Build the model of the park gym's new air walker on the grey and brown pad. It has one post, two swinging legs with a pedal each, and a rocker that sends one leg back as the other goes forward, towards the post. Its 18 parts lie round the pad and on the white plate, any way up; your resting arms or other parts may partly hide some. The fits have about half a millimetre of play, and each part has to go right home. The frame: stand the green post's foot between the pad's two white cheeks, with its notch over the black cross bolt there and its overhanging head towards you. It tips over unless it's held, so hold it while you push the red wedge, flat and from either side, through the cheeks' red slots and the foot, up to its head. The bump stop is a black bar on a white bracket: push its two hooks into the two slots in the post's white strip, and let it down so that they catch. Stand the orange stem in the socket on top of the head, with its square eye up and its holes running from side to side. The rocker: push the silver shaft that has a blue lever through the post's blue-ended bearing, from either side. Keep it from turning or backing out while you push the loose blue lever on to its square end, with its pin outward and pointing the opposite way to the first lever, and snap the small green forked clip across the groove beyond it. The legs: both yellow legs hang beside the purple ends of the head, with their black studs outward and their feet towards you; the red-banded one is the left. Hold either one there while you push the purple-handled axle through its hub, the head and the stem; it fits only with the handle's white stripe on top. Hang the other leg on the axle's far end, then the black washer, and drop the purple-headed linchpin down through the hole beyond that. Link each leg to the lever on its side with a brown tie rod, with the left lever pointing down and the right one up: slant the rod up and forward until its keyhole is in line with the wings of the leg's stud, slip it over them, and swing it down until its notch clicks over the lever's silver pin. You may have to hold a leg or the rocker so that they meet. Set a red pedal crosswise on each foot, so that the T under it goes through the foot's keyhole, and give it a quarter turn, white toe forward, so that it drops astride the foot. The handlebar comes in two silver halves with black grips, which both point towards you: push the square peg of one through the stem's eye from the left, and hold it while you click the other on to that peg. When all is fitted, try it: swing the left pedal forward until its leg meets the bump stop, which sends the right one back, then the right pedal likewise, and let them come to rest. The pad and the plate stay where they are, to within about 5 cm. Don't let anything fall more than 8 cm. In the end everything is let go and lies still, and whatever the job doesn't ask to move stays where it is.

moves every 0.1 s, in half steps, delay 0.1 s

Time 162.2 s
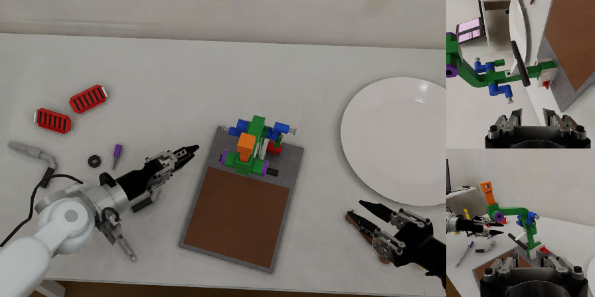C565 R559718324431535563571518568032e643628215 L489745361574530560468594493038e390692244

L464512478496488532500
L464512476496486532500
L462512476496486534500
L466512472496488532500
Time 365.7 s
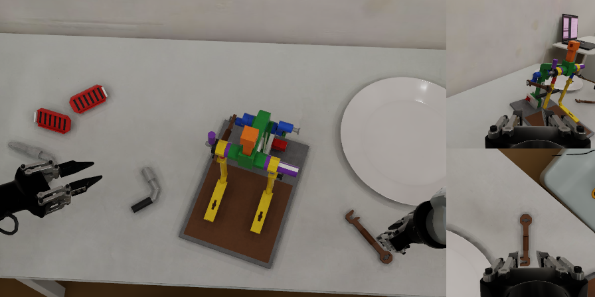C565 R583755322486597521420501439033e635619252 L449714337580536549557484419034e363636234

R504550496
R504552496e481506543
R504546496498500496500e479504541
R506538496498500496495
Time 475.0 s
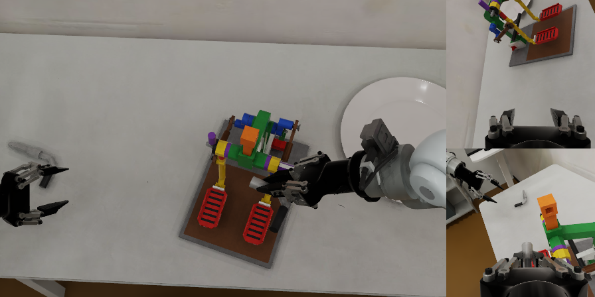C565 R519708330424564512540531586019e636634253 L432731337558566548493563423063e362633232

R560458534496490500490 L490516505515514519490
R560456530496490500490 L488518505515514521490
R548464525496492500490 L492514505511510517493
R538472522496494500490 L490516505513514519480
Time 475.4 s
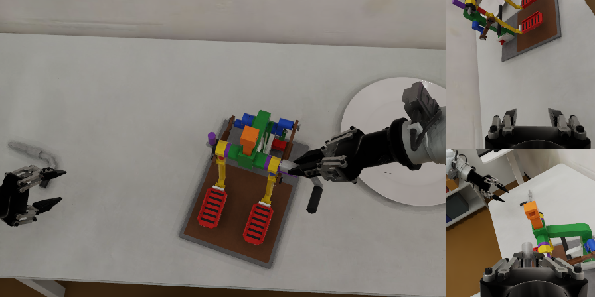C565 R531699334423563504532535588019e635628254 L429734338552569550476569431055e362633232

R531478516496494500490 L486520505520518525481
R521486511e495472508 L482524505520518527486
R506496506e496474504 L482524505520518527500
L484522507520518527500
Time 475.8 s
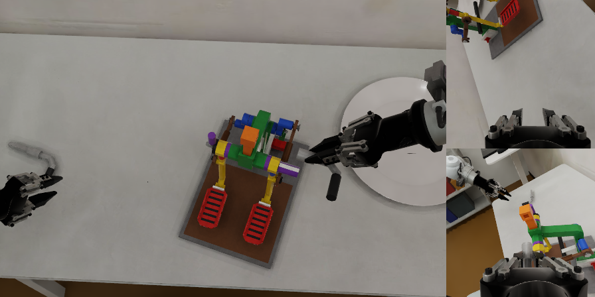C565 R536695336422563500529537588019e634625256 L425738340546570554456571445036e362633233

L482524505520518527500
L482524505520518527500
L480526505520518527500
Re496482502 L480524505520520527500
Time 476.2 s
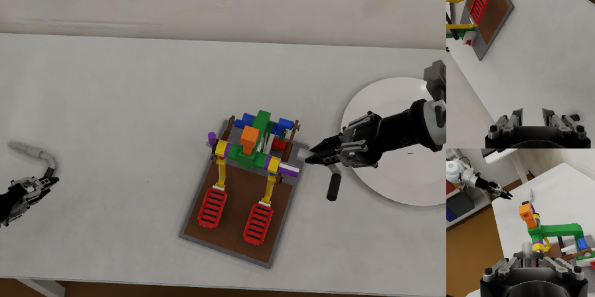C565 R536695337422563500529537588019e634623256 L422742342539570559435567464035e363633235

Re496478502 L478524505520518527500
L476524506520518527500
L480526503520518527500
L478526505522518527500
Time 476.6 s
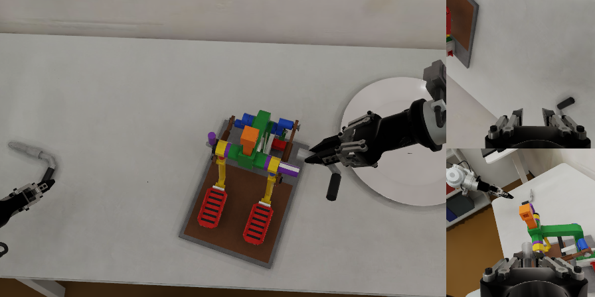C565 R536695337422563500529536588019e633621257 L418746343534568565419557484035e363634238

L478526503520520527500
Re496480502 L476528504520518527500
Re496478502 L476526506522518527500
L478528501520518527500
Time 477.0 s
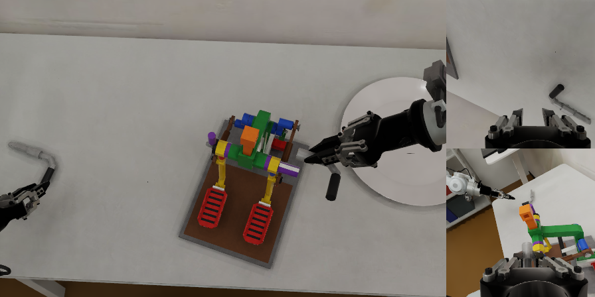C565 R536696337422563500529537588019e633620257 L414750345531562572409541504035e364635242

L474528504520518527500
L484520503511510515500
L484518501511508513500
L486514505515510515500
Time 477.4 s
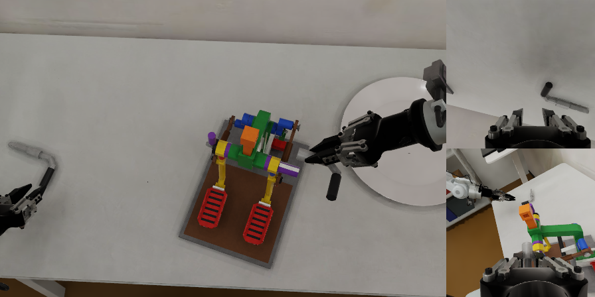C565 R536695337422563500529537588019e633619257 L410753345530558576405526518035e365638246

Re496482502 L484520499511510515500e505520510
Re494480502 L488514501507506512500e502516500
L488510505509504509500
L488510505511506511500
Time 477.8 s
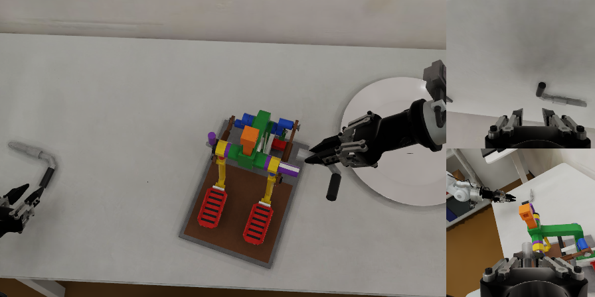C565 R536696337422563500529537588019e632617258 L408756346529554579404515525035e366640248

L488514503511508511500
L488514501511508511500
L492512501505504508500
L496506500
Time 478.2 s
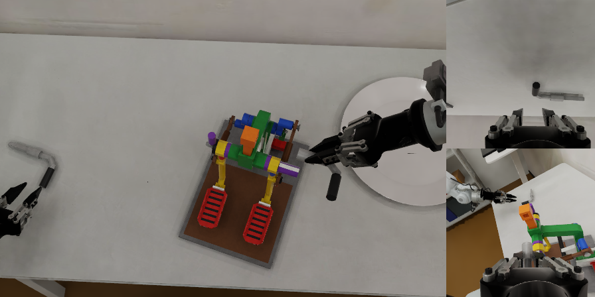C565 R536695337422563500530537588019e632616258 L407758346530550581405506531035e366643250

L498502500e499504492
hold
hold
hold
